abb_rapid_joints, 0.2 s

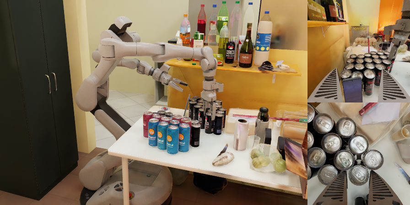R joints 41 21 -117 -18 77 -74 39, 574 50 120, 5 6 -100, 73 -68 0, 66. L joints 127 -4 -9 -164 -4 18 -6, 348 268 218, 93 2 -36, 1 -100 -2, 119. Base. Camera 859 -1687 837, -33 88 -34, 94 35 0
T_ROB_R: MoveAbsJ [40.8,20.9,-117.3,-18.1,77.1,-74.4,39.4], vmax, fine, tool0;
T_ROB_R: g_MoveTo 66.4;
T_ROB_L: MoveAbsJ [127.5,-4.1,-8.9,-164.2,-4.3,17.7,-6.0], vmax, fine, tool0;
T_ROB_L: g_MoveTo 118.8;
Set_base [0.0,0.0,0.0];

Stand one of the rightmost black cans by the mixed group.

T_ROB_R: MoveAbsJ [40.7,21.0,-117.3,-17.8,76.9,-74.3,39.6], vmax, fine, tool0;
T_ROB_R: g_MoveTo 60.8;
T_ROB_L: g_MoveTo 118.7;
Set_base [-0.2,-0.1,0.0];
